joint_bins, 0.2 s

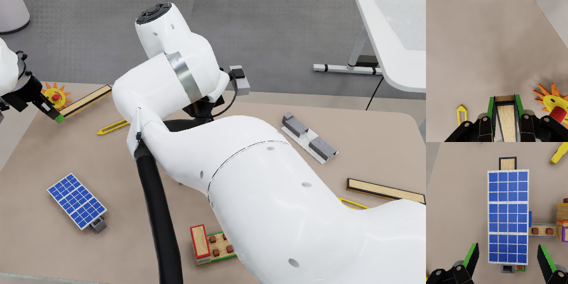R joints -96 -46 120 -74 22 97 100, 533 15 137, 10 -29 -95, -95 -33 0, 88. L joints -12 15 23 -116 -27 137 -110, 628 489 58, 20 -16 -97, 64 77 0, 31. Camera 7 -29 738, 63 5 -77, 8 -100 0

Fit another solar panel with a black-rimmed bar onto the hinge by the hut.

128 128 128 128 128 128 128 254 128 127 128 128 129 126 127 1
